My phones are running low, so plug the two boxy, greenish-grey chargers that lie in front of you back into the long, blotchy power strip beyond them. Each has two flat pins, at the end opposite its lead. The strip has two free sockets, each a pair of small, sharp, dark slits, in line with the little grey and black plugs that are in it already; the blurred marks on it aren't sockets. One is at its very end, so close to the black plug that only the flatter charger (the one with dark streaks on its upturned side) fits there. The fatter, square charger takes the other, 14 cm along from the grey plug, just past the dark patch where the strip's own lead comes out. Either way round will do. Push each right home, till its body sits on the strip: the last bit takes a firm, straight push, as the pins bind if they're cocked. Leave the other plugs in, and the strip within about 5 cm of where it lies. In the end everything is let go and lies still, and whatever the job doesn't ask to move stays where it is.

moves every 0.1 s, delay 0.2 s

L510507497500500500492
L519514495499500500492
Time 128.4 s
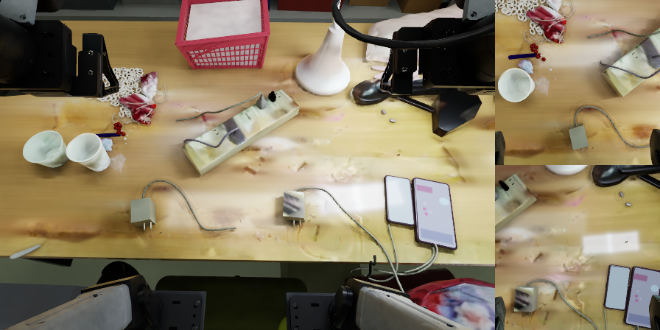C562 R556564316502588548600499497098 L443564315502589546600499499098

L535522490499500500500
L544526486500499501500
L548530483500497501500
L547532483500494500500
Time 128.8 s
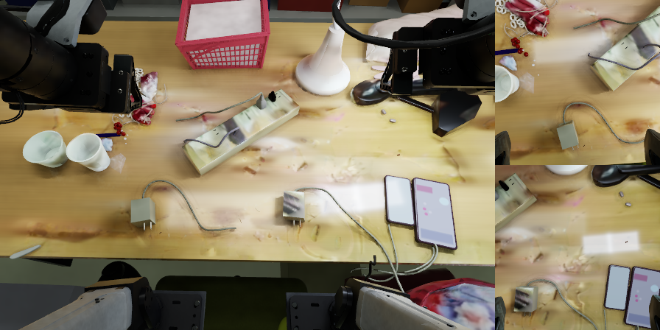C562 R556564316502588548600499497098 L458574312505591542600499490091

L545533484500492500500
L544533485500491500500
L544532486500491500500
L544532487500491500500
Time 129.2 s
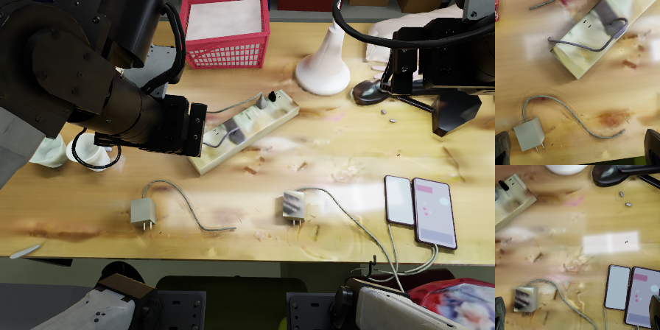C562 R556564316502588548600499497098 L474586306506592539599500487091

L545534489500491500500
L546537489499491501500
L547537489499492501500
L548537489499492500500
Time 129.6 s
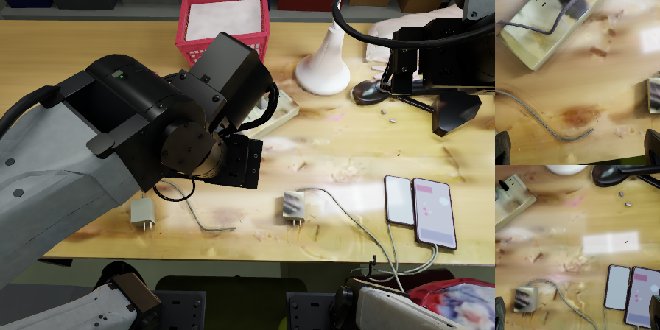C562 R556564316502588548600499497098 L492598300505593537599500486091

L548537489499493500500
L548537488499494500500
L543534489500494501500
L540529490500495500500
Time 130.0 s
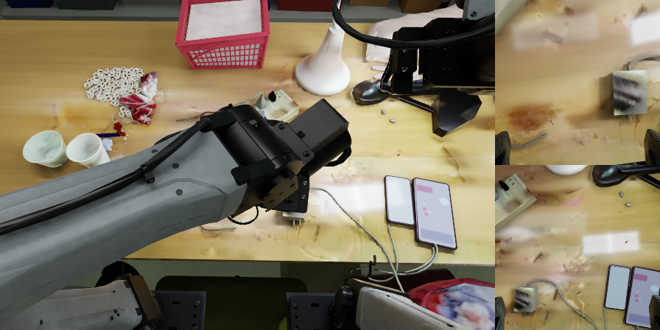C562 R556564316502588548600499497098 L510612296504594534599500487091

L531517496501495499500
L526506501502495497500
L519496505504496496500
L515493506504497496500
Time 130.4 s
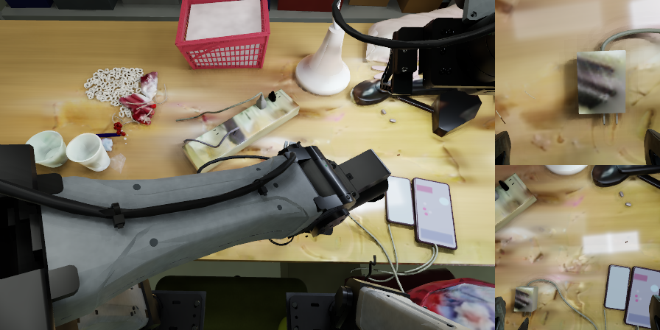C562 R556564316502588548600499497098 L519623291499595530599504489091

L511492506504498496500
L511492507504498497500
L510492506504499497500
L510492506504499497500
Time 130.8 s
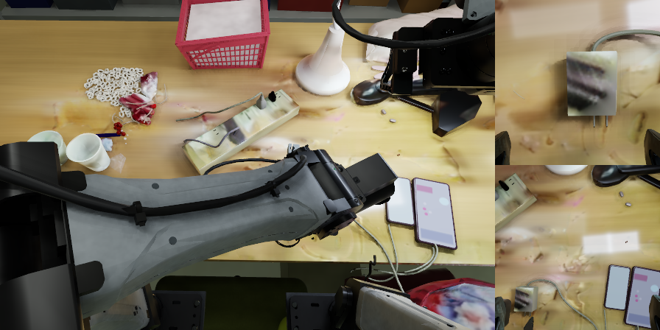C562 R556564316502588548600499497098 L520623291500595531600503490091

L507493505503499498500
L505495504
L502498502
hold
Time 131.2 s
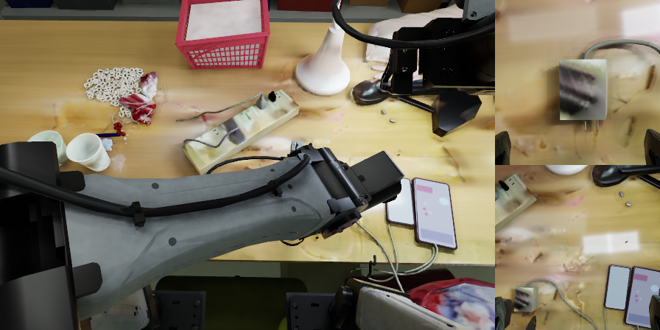C562 R556564316502588548600499497098 L522621293502594534600501491091

hold
hold
L502512502
L505523504499501500500
L501522502
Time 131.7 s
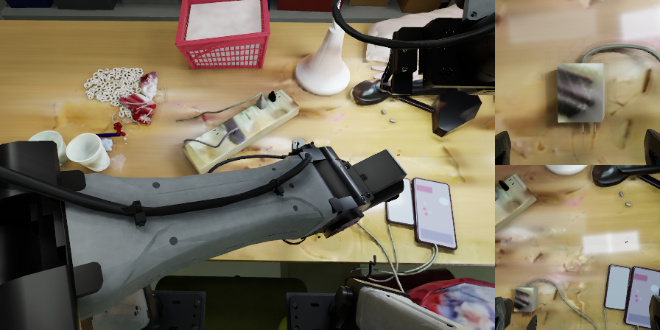C562 R556564316502588548600499497098 L525622294504594535600499492091

L494525500498501504500
L492526501498501504500
L491529502498502504500
L488523499497502505500
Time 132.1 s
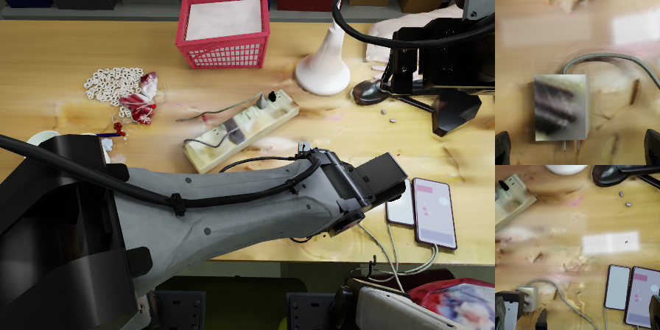C562 R556564316502588548600499497098 L528626295506593536600497492091

L487520500497501504500
L488518502497501503500
L487519502497500504500
L486519501497501504500
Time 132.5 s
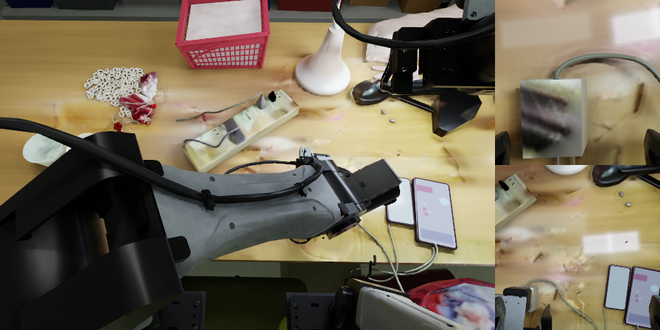C562 R556564316502588548600499497098 L528631296506593536600497491091

L487519500497501504500
L487519500497501504500
L487519500497500504500
L487515500497500504500
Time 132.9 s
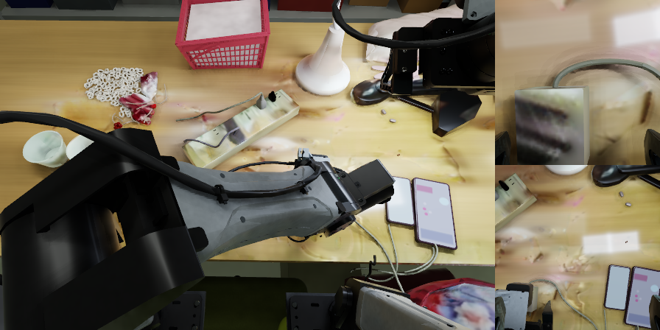C562 R556564316502588548600499497098 L528634297506593536599498490091

L487512499497500503500
L488510499497500503500
L487509498497500503500
L487509498497500503500
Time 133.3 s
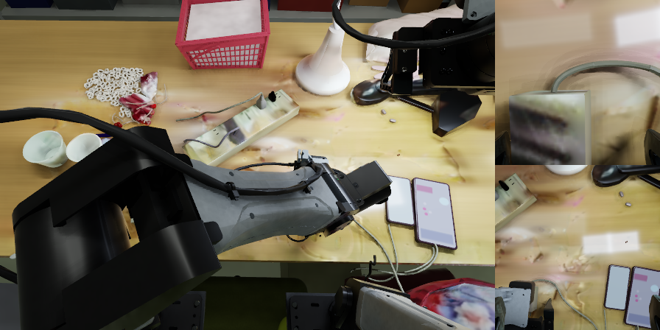C562 R556564316502588548600499497098 L528635297505593536600498490091

L487509498497500503500
L491507498497501502500
L496504498
L498502498
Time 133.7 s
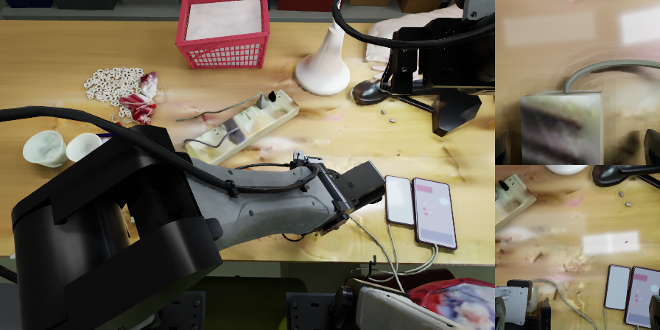C562 R556564316502588548600499497098 L525637297503594534600501491091

hold
hold
hold
hold
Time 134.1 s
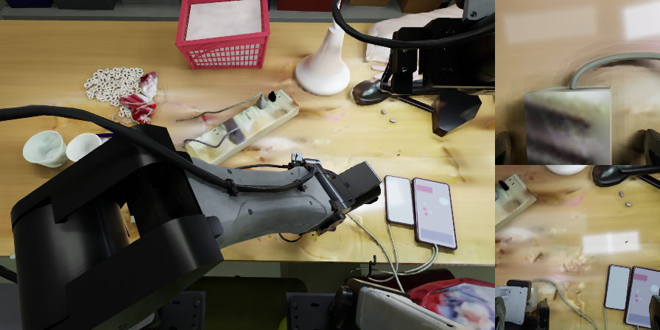C562 R556564316502588548600499497098 L525638297503594533599501490091

L500499501501499500460
L500499501501500500460
L500499501501500500460
L500499501501499500460
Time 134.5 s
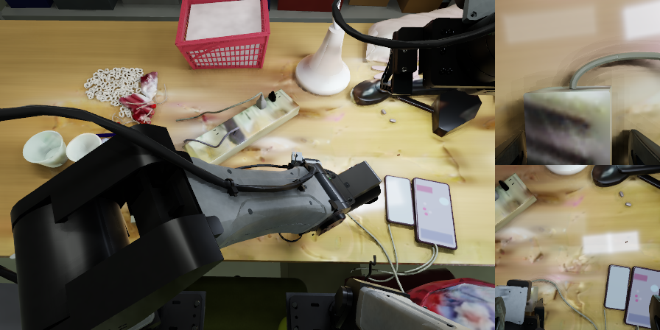C562 R556564316502588548600499497098 L525638297503594533599501490050

L500500500501500500460
L500500500500500500460
L499500500500500500460
hold
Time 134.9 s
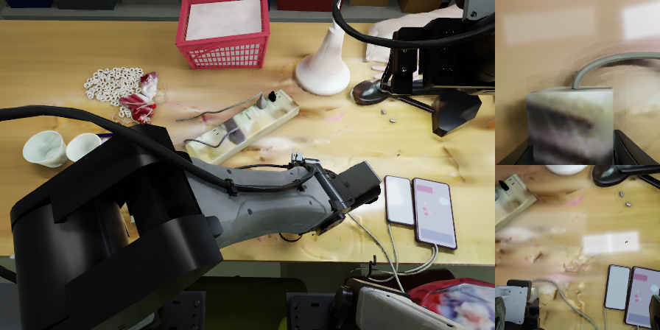C562 R556564316502588548600499497098 L525638297503594533599500490048

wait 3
R494504501499498503460 L500487500
R489508501498497506460 L500475500
R479516502496494512481 L496460507505507496490
R469523503494491517500 L496449516511515489460
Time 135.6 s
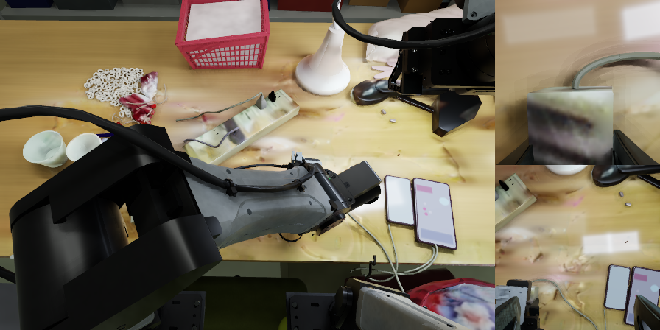C562 R556565316502588548600500497059 L523636296501595532599503490046

R462526504493490520500 L492448522515523485460
R458525504493489522500 L485459521516529486460
R457523505494489523500 L482473518516533490490
R457522505494489523500 L482479514516535491490
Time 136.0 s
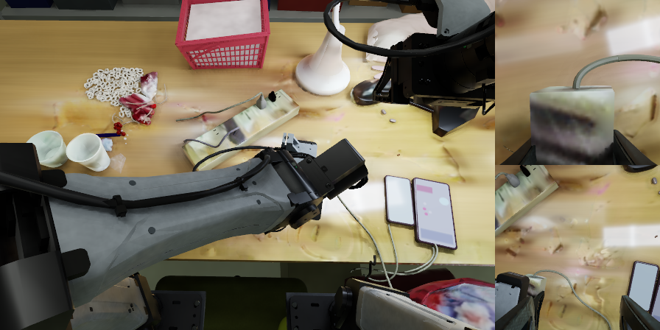C562 R546574316482590539598517505059 L518622304524586545595488472045

R457522504494488523500 L486480512516537491490
R456521504494488523500 L489479511517539490490
R456521503494488524500 L491479509517540489490
R456520502494488524500 L493478507518542488490
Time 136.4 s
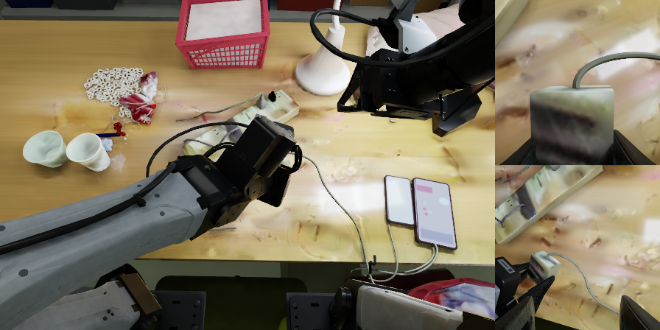C562 R536582317461587529592537512059 L509617313545573551583486446045

R457520502494488524500 L496477505518543486490
R457518502495488524500 L498474504520544485490
R459516501495489523500 L501475501519542485490
R462513499496489521500 L503477500518540485490
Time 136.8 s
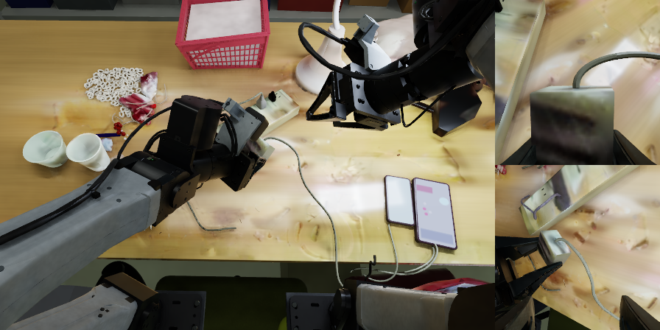C562 R526589318444580519583554516059 L502613319564561546565489425045

R470508499497491517500 L508473501516533486490
R477504499499493514500 L510468503516526487490
R484500499500495510500 L512470501513519490490
R488499498501496507500 L510475501509513492490
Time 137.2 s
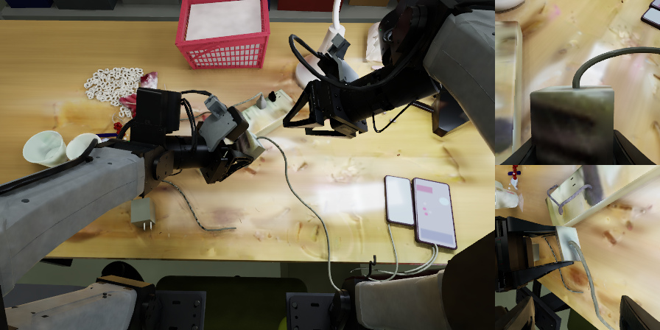C562 R518593319431572511572566519059 L499613320580551531541491409045

R490499498501497505500 L509479502506509494490
R492499498501497505500 L507481503505507495490
R492499498500497504500 L507482504504505495490
R493499498500497504500 L506482505504505495490
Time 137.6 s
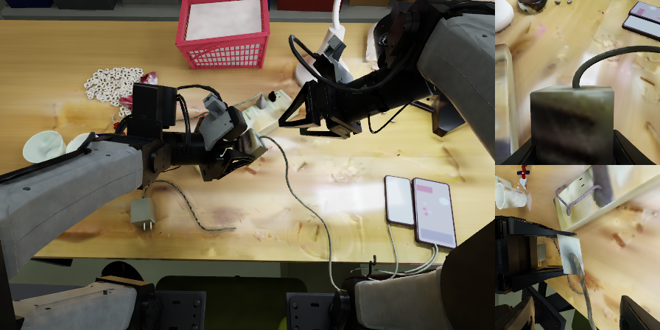C562 R517593319429570511570568519059 L500611319583548528534494406045

R494500499500498503500 L505485503503504496490
R496500499 L503491502502502497490
R498500499 L502496500
hold
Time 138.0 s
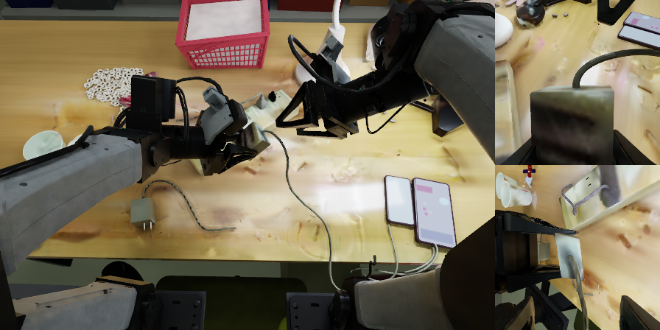C562 R515593318427568509568570521059 L502607320586543526530496405045

hold
hold
hold
hold
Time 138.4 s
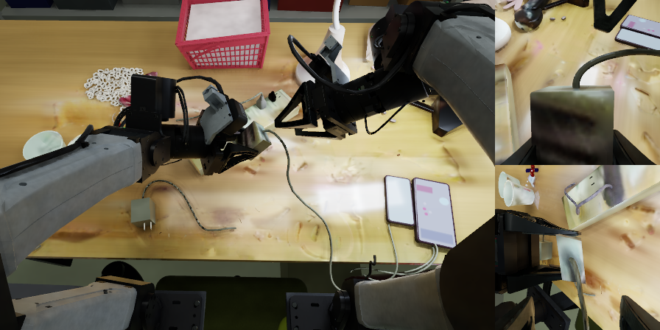C562 R515593318427567509567571521059 L502607320587543526530496405045

hold
R491508499503497501500
R481515498506495502500
R483511495504495502500
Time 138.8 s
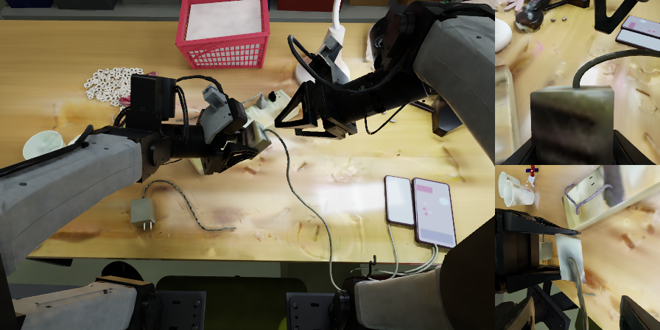C562 R513595319426567510567570525059 L502607320587543526530496405045

R484506495502498502500
R485503499503500502500
R483505497501500502500
R489500496
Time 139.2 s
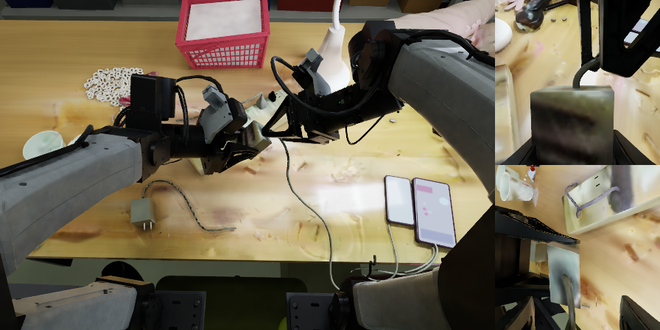C562 R508600319425566509565570531059 L502607320587543526530496405045

R492498498
R492498500
R492499499
R493500498
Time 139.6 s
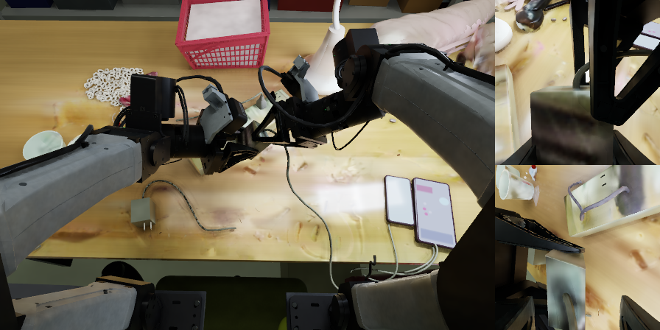C562 R504603319424565508564570532059 L502607320587543526530496405045

R494499499
R494499500
R494500500
R496499500
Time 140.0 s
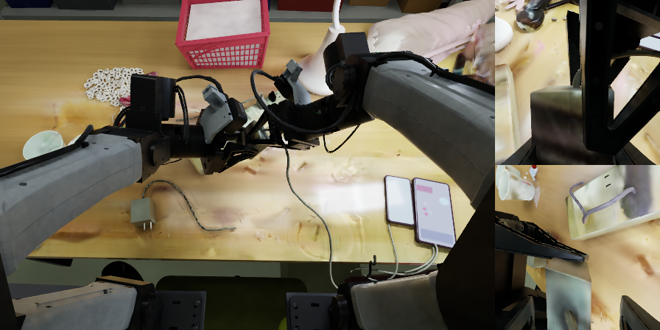C562 R502604319424564508563571532059 L502607320586543526531496405045

R499498499
R501497500
R501497500
R501496500
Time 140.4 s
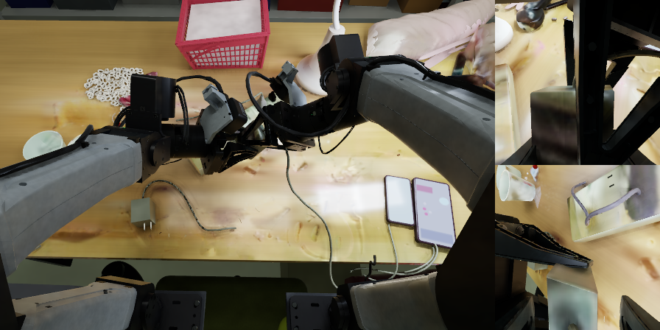C562 R501605318424564508563571531059 L502607320586543526531496405045

R501496500
R501496500
R501497500
R501498500
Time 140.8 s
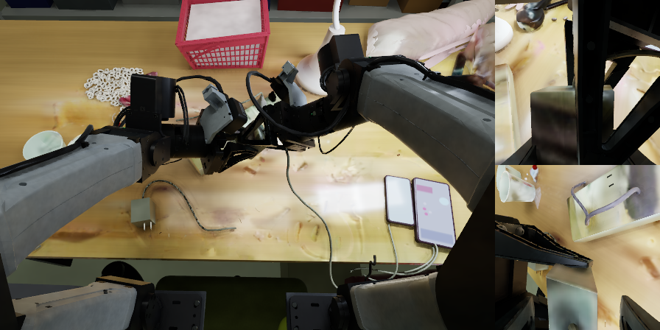C562 R501604318424564509563571530059 L502607320586543526531496405045

hold
hold
R501501500500500499460
R500500500500500499460
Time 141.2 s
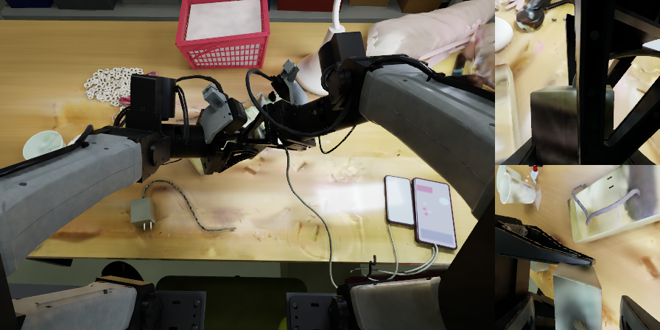C562 R501604319424564509564571530059 L502607320586543526531496405045

R500500500500500500464
R499499500500499501478
R499499500500499501479
R499499500500499501479
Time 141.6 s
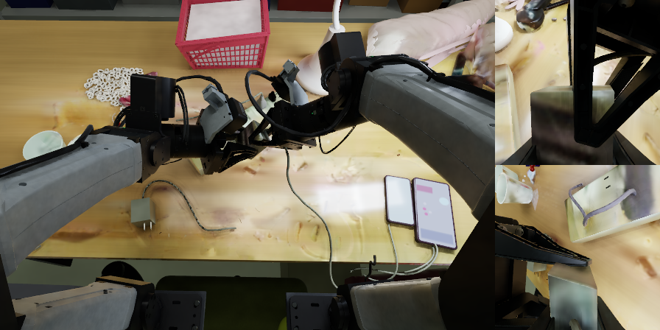C562 R501605319425565510565570530023 L502607320587543526531496405045

hold
hold
hold
hold
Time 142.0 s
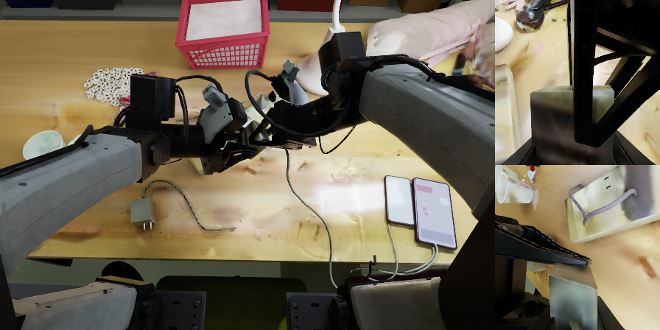C562 R501605319425565510565570531022 L502607320587543526531496405045

hold
L500501499500500500533
L500501500500500500533
L499501499500500500527
R500499502
R500500502
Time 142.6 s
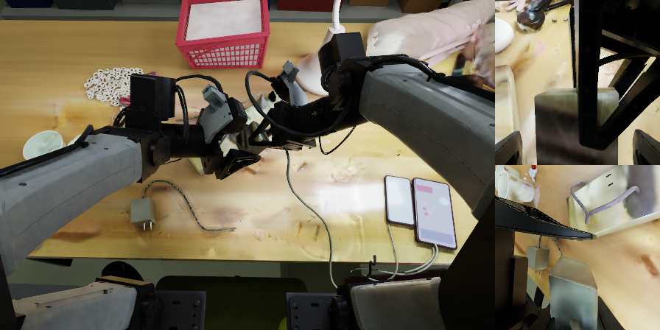C562 R501604318424565509564571530022 L502606320587543526531497405076

R501500502 L500502499
R501500502 L500502499
R501500502 L488496496
R501499502 L477490492
R506500512503499495490 L460483488499495502500
R511500523505498491490 L450476486501491503500
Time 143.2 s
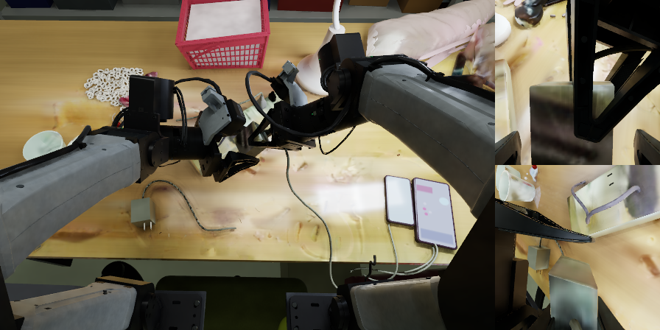C562 R501604318424565508564571530022 L498608318586545525532491406077

R522502540509496483490 L451479488500484506500
R530504552512495476490 L457486491499479509500
R538506561516494471490 L461499489494474512500
R541508562516493469490 L461512485486469512500
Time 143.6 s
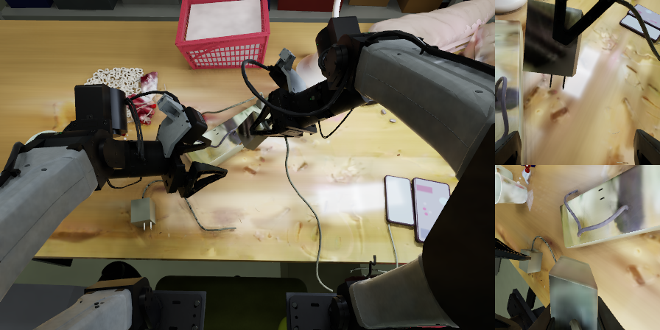C562 R505604331433574509571560538022 L481603310576553538551488415077

R540509562516492467490 L461521482481466512500
R539509563516492465490 L460522483479464511500
R534509558515493466490 L459523483479463512500
R530507552513494468490 L458523482479462512500
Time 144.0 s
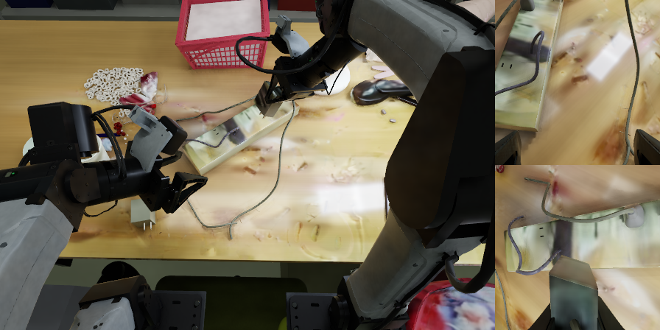C562 R514605352455588517580530552022 L471606303555567550576485437077

R522506536509496474490 L457523481479461512500
R515505525507497480490 L456522480479460512500
R512504512503499486490 L455521479479460512500
R510502506502500491490 L455521478479460513500
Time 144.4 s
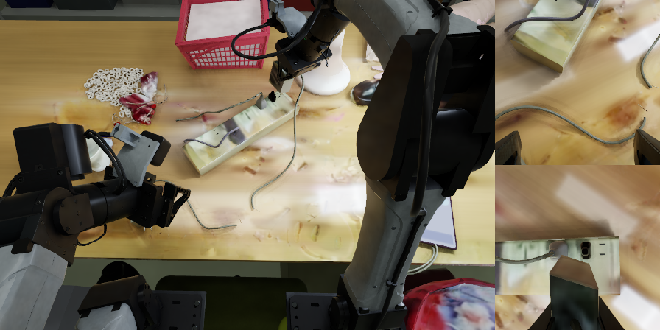C562 R518606364473593524581509558022 L462611297532580550593485466077

R508502502501500493490 L459518480482463513500
R506502501500500495490 L462515481484466512500
R505502501500501495490 L470512485488473510500
R505502501500501496490 L477508489491480508500
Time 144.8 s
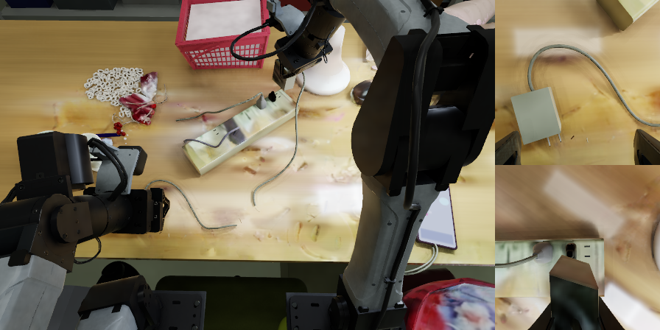C562 R520606365476594525581504559022 L450616290506591541600492503077

R503502501500501497490 L485505493494487506500
R502501500 L491505495495492504500
L494504496496495503500
L495504496496497502500
